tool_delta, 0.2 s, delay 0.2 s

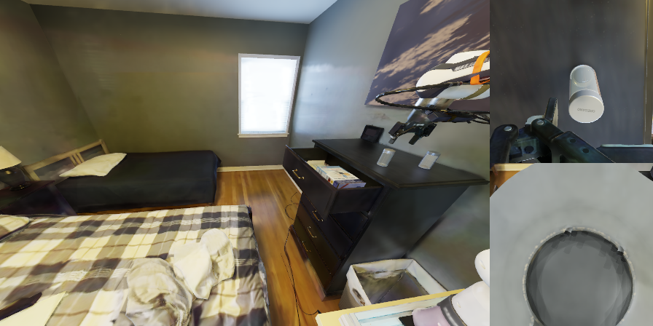R 754 212 629, 3 99 17, -100 1 8, 85. Camera 353, 1 46 89, 100 -2 0

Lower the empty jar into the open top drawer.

R477492499498495499500
